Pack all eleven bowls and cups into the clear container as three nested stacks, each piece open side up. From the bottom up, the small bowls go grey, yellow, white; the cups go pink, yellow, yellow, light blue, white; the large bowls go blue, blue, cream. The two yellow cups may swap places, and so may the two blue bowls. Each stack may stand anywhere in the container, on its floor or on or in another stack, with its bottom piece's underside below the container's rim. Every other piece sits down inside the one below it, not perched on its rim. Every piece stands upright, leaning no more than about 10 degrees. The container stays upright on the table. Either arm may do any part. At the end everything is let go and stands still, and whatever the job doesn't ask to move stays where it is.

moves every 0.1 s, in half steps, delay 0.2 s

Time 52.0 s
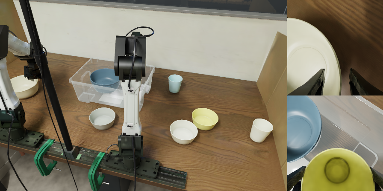C538 R484647487479582553593500536076 L353666495467586539591518537033

R502512500 L502504500
R502510500 L502504500
R502510500 L502504500
R502510500 L502504500
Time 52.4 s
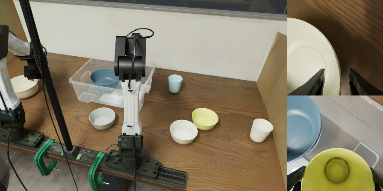C538 R484648487479582553593500536076 L353667495467586539591518537033

R502510500 L502504500
R502508500
R502506500
R502502500
hold
R502476506506500498518 L502500502500500500467
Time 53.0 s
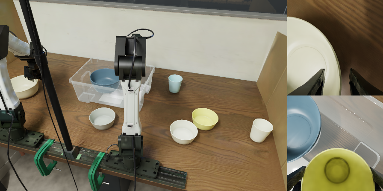C538 R484649487479582553593500536076 L353667495467586538591518537033

R501448514514500499518 L502500502500500500466
R504432506514502499512 L502500502500500500489
R504416500512502499500
R517376487512506499500 L501476514508500500500
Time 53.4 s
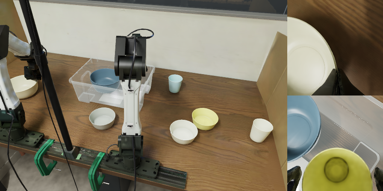C538 R484649487480583553593500536093 L353667495467586538591518537004

R527336483516510499500 L501454526516500501500
R574332494518528499500 L501438524516500501497
R618348507516544499500 L501422522514500501497
R663420521508562500500 L515378519514504501497
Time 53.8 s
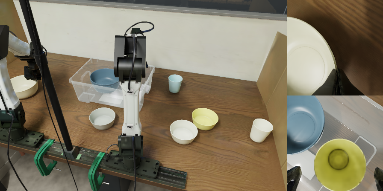C538 R486635483481584551594501533093 L353667495467586538591518537004

R678478534502570500500 L527342520518508499497
R672542540496570500500 L565328522522522499497
R666582541494568502500 L603336520520534499497
R658588535498562500500 L634368509512544499497
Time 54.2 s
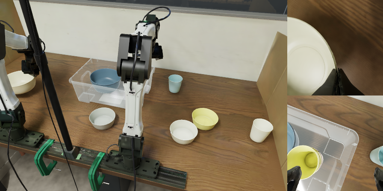C538 R512630487499583556600501501093 L355652494468587538592519534004

R653580527504558498500 L644392506508548498497
R629566515504548498500 L648408502506552498497
R608564504502538498500 L652412498506554498497
R576552496498526500500 L658414497508554496497
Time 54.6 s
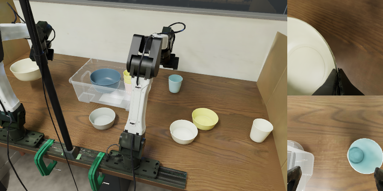C538 R534646494516582554596500472093 L378638494479588543598519509004

R556540493498516500500 L663420495508556496497
R537522492498510500500 L665434489506554496497
R524510493498508500500 L665444483504554498497
R518504493498506500500 L666452475504554496497
